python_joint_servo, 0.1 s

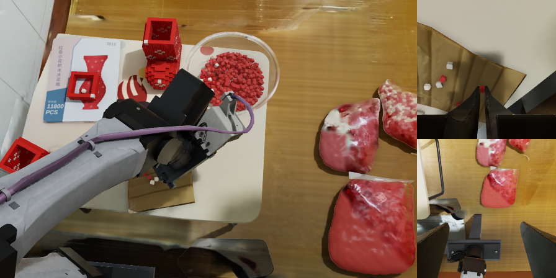R joints -10 85 111 -88 -5 -10, 273 -273 323, 47 0 -88, 1 -100 1, 87. L joints -31 87 47 -38 6 22, 211 96 40, 12 -20 -97, -81 -59 2, 5. Camera 50 -4 737, 30 7 -95, 8 -100 -4
right.servo_j([-0.181, 1.488, 1.940, -1.538, -0.083, -0.173])
right.gripper.move(0.087)
left.servo_j([-0.544, 1.515, 0.817, -0.663, 0.109, 0.379])
left.gripper.move(0.005)

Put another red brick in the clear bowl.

left.servo_j([-0.512, 1.655, 1.182, -0.806, 0.060, 0.229])
left.gripper.move(0.001)
